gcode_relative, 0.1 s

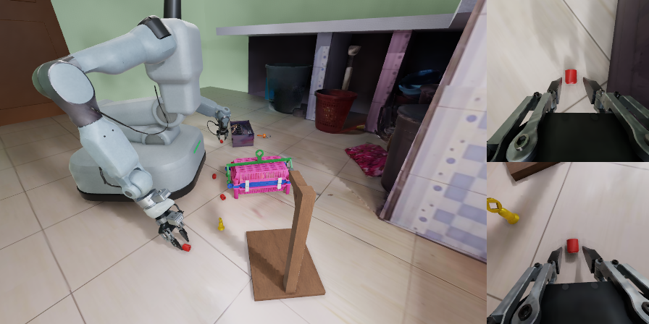R 80 -513 28, 47 -16 -87, -31 -95 0, 41. L 113 499 30, -14 48 -87, 95 31 1, 41. Camera 328 -1060 712, -2 87 -49, 100 3 0

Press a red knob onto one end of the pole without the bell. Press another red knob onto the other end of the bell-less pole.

T1 G91 G1 X1.8 Y-0.8 Z-2.3 A0.0 B0.0 C0.0 S41.6
T2 G91 G1 X-1.2 Y1.1 Z-2.9 A0.0 B0.0 C0.0 S41.6
